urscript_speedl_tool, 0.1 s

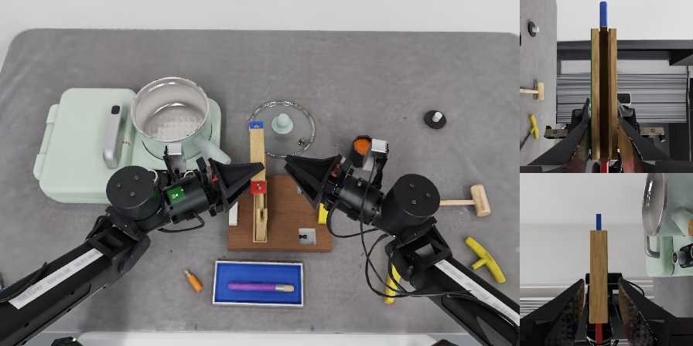R 66 588 300, -86 1 52, 1 100 0, 26. L 8 587 287, 90 0 43, 0 -100 0, 18. Camera 849, 2 90 44, 100 -3 0

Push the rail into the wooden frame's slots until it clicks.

speedl(in_tool([0.001, -0.012, 0.088, 0.06, -0.07, 0.03]), a=5) # right
rq_move(145) # right
speedl(in_tool([0.000, 0.000, 0.000, 0.00, 0.00, 0.00]), a=5) # left
rq_move(255) # left
